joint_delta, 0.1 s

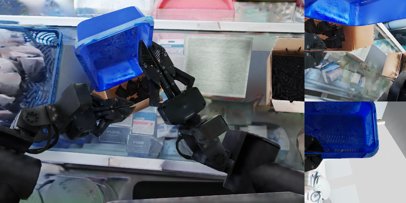R joints -16 -21 73 -84 -15 -42 -34, 393 98 233, 82 50 28, 56 -82 -16, 2. L joints 26 35 0 -126 -6 28 -55, 306 161 64, 29 -65 -70, -92 -40 0, 2. Camera 152 -4 860, 21 13 -97, 3 -99 -13

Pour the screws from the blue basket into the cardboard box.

R504438501364445605483498 L500500500500500500500498
